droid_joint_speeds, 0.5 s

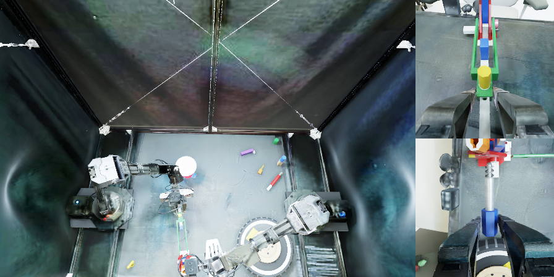R joints 27 24 -22 -5 75 20, -228 -3 172, -3 22 -97, 99 16 0, 20. L joints 24 15 33 -55 71 137, -29 135 66, -80 -14 -59, -16 99 -1, 19. Camera -213 27 1238, 44 -1 -90, 1 -100 2

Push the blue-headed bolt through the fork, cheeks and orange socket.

[0.00, 0.00, -0.01, 0.01, 0.01, 0.00, 1.00, 0.00, 0.00, 0.00, 0.00, 0.00, 0.00, 1.00]
